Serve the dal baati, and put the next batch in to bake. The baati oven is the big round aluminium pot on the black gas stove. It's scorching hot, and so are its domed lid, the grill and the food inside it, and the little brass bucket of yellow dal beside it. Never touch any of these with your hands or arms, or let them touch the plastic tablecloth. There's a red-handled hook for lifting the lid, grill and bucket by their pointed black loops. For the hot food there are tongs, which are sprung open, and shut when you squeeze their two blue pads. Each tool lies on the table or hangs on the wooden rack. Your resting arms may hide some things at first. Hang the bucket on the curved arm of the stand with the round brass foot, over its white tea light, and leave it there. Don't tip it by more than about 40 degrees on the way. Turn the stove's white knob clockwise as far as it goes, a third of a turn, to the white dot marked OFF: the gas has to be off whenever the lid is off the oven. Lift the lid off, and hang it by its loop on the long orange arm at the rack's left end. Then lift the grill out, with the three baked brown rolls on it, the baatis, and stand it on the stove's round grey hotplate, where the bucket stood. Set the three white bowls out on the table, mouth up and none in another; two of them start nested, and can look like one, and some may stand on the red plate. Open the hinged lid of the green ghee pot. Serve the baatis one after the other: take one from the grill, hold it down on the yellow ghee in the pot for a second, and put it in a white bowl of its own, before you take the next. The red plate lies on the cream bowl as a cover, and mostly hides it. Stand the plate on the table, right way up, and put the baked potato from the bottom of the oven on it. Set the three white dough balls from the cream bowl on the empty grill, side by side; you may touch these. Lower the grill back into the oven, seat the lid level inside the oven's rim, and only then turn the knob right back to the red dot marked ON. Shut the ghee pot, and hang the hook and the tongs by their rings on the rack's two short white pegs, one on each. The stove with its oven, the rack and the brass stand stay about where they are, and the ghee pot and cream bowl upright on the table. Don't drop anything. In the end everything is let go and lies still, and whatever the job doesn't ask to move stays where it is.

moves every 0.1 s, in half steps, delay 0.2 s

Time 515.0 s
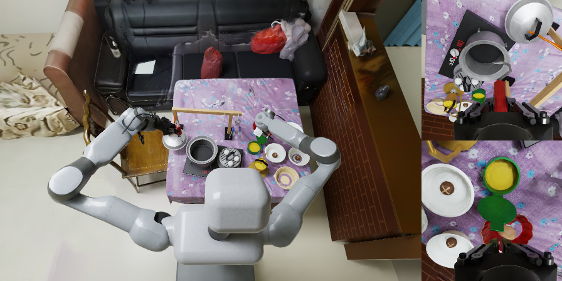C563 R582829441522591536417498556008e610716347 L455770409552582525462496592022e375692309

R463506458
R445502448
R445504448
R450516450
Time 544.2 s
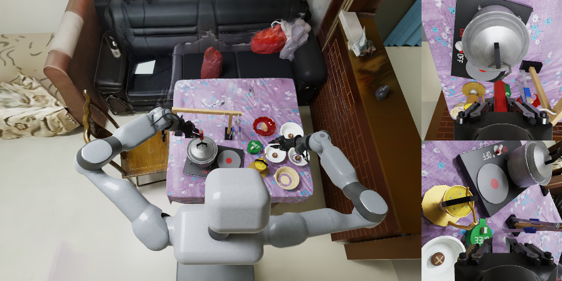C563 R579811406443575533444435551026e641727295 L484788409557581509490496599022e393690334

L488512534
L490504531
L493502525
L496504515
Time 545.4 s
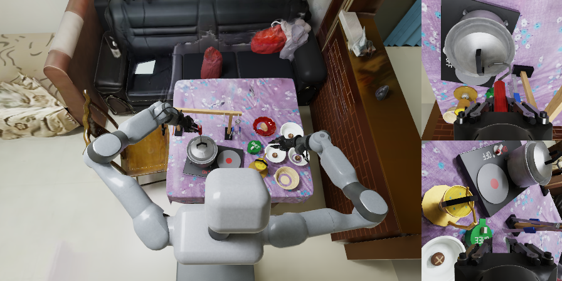C563 R579811406443575533444435551026e641727295 L482790421557582509490496599022e397693340

L496504498
L494504499
L494502501
L496502498
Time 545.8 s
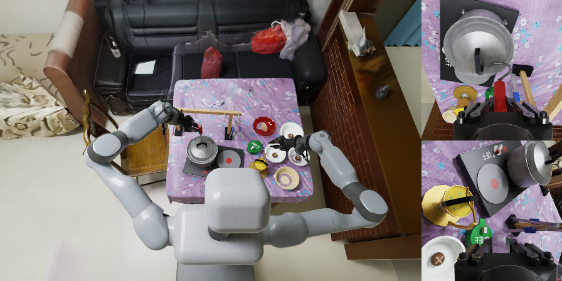C563 R579811406443575533444435551026e641727295 L482791421557582509490496599022e397694341

L496504500
L496504500
L496502500
L496502500
L496502500
L496504498
L496504498
L496502500
hold
L498502498
L498502498
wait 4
L515504506498486500490
L532506514498474500490
L564510516500460500490
L585514520500446500490
L594526511498440498490
L590534511498438498490
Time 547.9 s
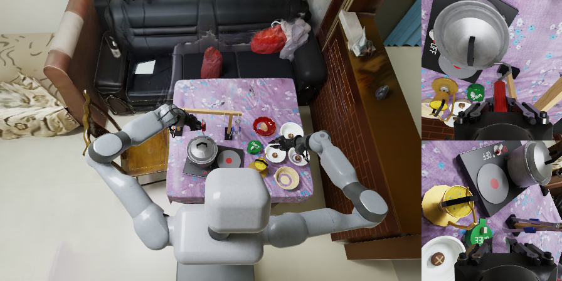C563 R579811406443575533444435551026e641727295 L491792428551582527458496591022e400695344

L581550506496438500490
L575558505498436500490
L565566504498438498490e588566564
L561568501498442498490e594578559
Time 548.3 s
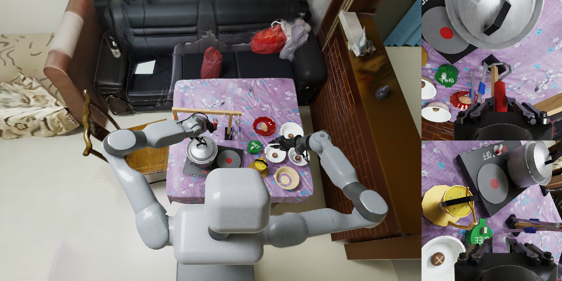C563 R579811406443575533444435551026e641727295 L505800432531582549419496558022e412702353

L545554505498454498490
L537538504498468500490
L513516508500482500490
L508506503e502520504
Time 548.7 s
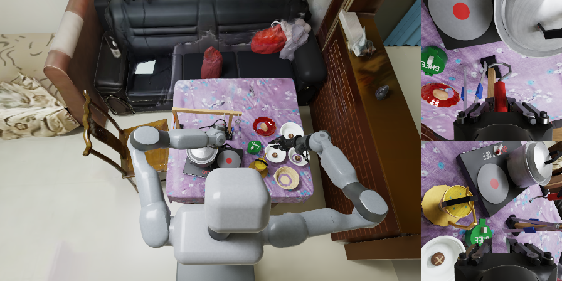C563 R579811406443575533444435551026e641727295 L513811432513582555404497527022e427712363

Le492514501
hold
hold
hold
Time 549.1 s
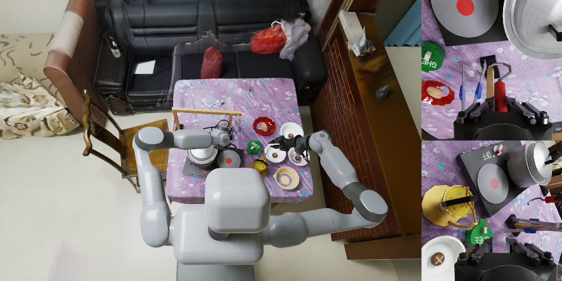C563 R579811406443575533444435551026e641727295 L514812433512582556403497526022e430716364

hold
L500504514502496500490
L499510526502492500490
L502514530500492500490
L502516530500494500490e509536505
L501514528e502540504
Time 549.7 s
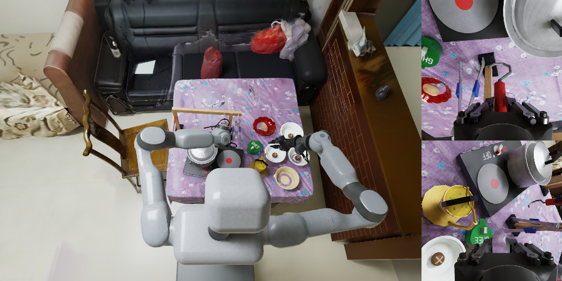C563 R579811406443575533444435551026e641727295 L514814437510582557402497522022e431718365

L503516524
L500508516
L504506514
L505508511e500524502
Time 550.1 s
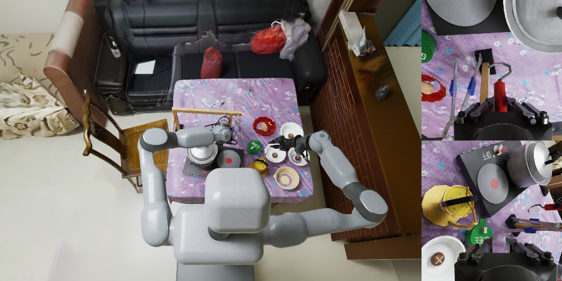C563 R579811406443575533444435551026e641727295 L514816442509582557402497520022e432724365

L504508514e498528500
L501506508
L498506504
L500510502
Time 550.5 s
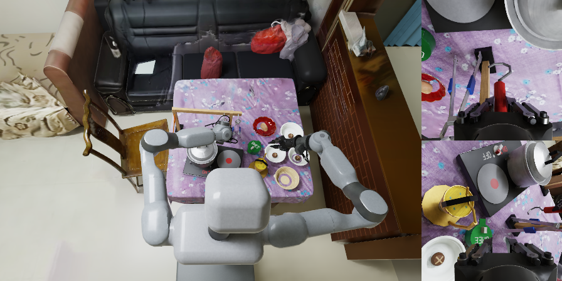C563 R579811406443575533444435551026e641727295 L514818444509582557402497520022e433727366

L502516500
L500512500e496526498
L502508498500500500528e494524499
L502504498498498498528
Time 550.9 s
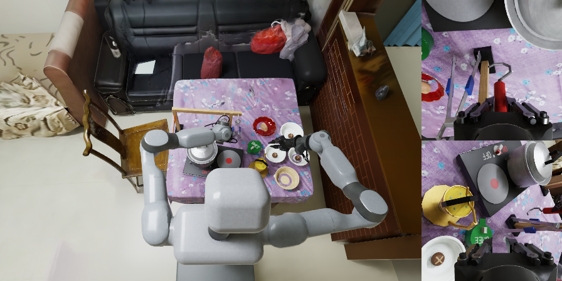C563 R579811406443575533444435551026e641727295 L514820444509581557402497520023e432729365

L502502498500500500523
L502500500500500500507
hold
L502502496
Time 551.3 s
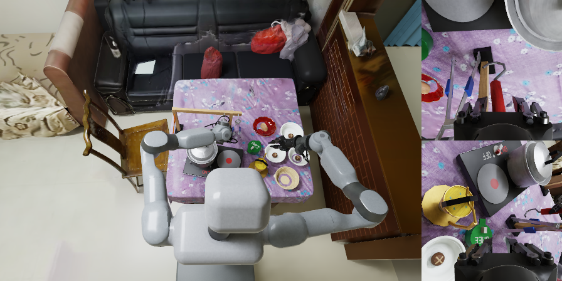C563 R579811406443575533444435551026e641727295 L514820445509581557402497520048e432731365

L502502496
L502502498
L502502498
L502502498
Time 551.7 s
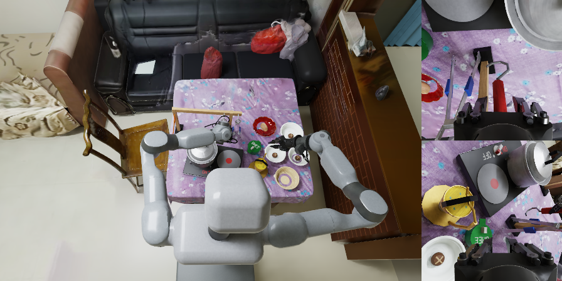C563 R579811406443575533444435551026e641727295 L514820444509581557402497520048e432730365

L502502498
L502502498
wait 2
L500490484
L496476470
L495462458
L494454452
L465456448502506498540e429490480
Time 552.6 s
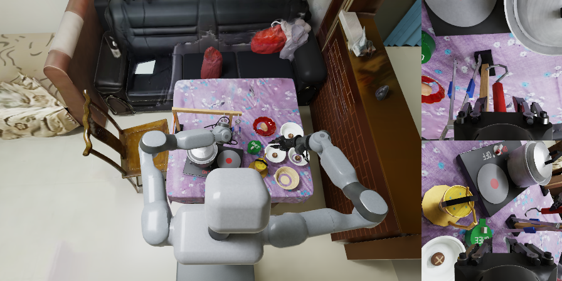C563 R579811406443575533444435551026e641727295 L513816439508582557402497519048e427729364

L435458449504510498540e397492466
L407464451504512498530
L409464445504514498511
L401466446504514498500
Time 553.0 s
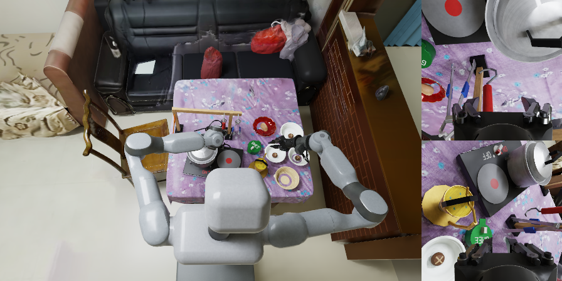C563 R579811406443575533444435551026e641727295 L501808430513580558403498525087e411725357

L402470443504514498500
L399468446504512498500
L399470446504514498500e389508381
L399470446505514495500e395516366
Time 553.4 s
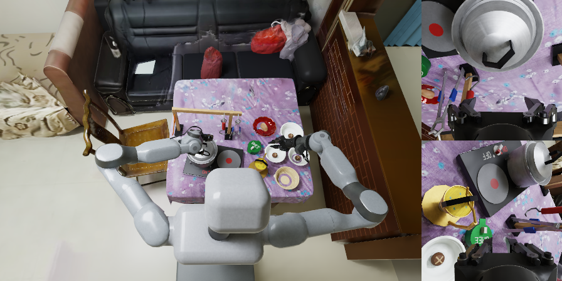C563 R579811406443575533444435551026e641727295 L477800419521578559406498535089e384722336

L401470446503512496500
L407472451504512498500
L412474458503510496500
L431482466502506496500
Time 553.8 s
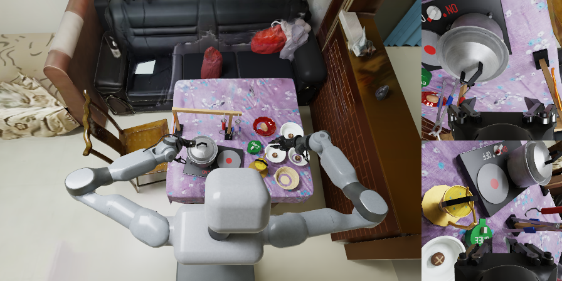C563 R579811406443575533444435551026e641727295 L459795410528576559410499543089e369724314

L451484478504504498500
L478492487
L493498495
hold
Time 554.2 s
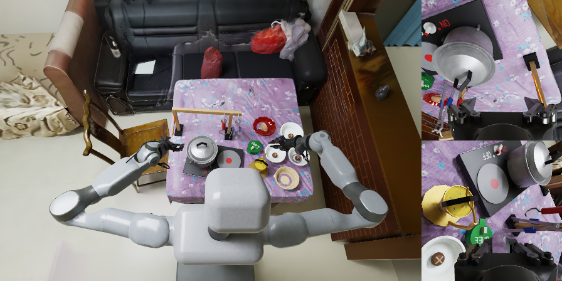C563 R579811406443575533444435551026e641727295 L448792405531575559411501546089e363727297

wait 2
R483506494498502498500
R466512488494504497500
R433520476489508495500
R412528468489510493500
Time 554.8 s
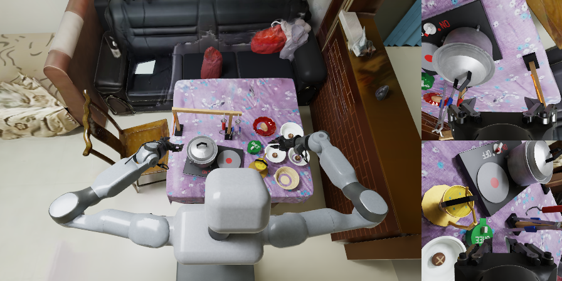C563 R575812405446577533445438556026e641727297 L449792405532575559412501547089e363727296

R390534455487508495500
R387540451485510494500
R385544447483510492500
R383546446483510492500
